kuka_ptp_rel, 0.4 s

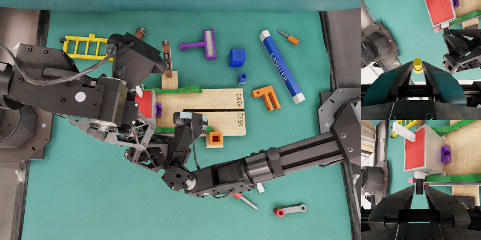R joints 18 33 -2 -65 49 161, -41 104 82, 54 58 -61, 2 -73 -68, 14. L joints -9 5 -3 3 107 -75, -38 154 231, 10 31 -94, -38 -86 -33, 15. Camera -130 10 673, 22 0 -98, 0 -100 0

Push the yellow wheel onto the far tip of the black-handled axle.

R: GRIP(0.0)
L: PTP_REL {A1 19.58, A2 -1.47, A3 4.85, A4 -16.56, A5 -6.96, A6 16.07}
L: GRIP(0.0)
